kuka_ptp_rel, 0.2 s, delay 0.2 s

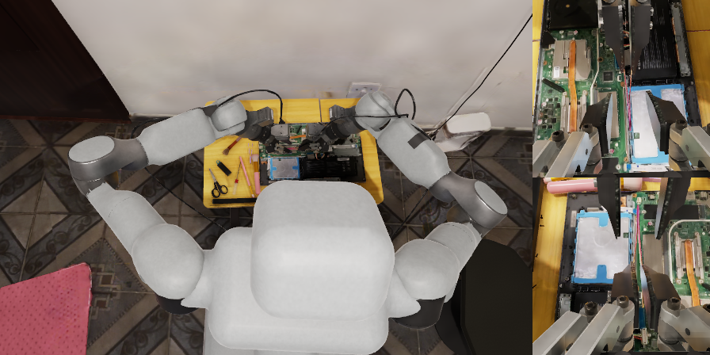R joints -18 50 -28 86 9 -23 -66, 445 -36 95, -5 57 -82, 100 9 0, 9. L joints -2 -47 61 -94 -40 28 35, 442 1 99, 4 -57 -82, -100 -8 1, 28. Camera -36 53 1285, 30 1 -95, 5 -100 0

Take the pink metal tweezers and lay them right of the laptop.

R: PTP_REL {A1 -0.37, A2 -1.74, A3 0.53, A4 0.01, A5 0.62, A6 1.15, A7 -0.22}
R: GRIP(0.0)
L: PTP_REL {A1 -0.81, A2 2.38, A3 0.07, A4 -1.18, A5 0.80, A6 -0.65, A7 1.65}
L: GRIP(29.2)
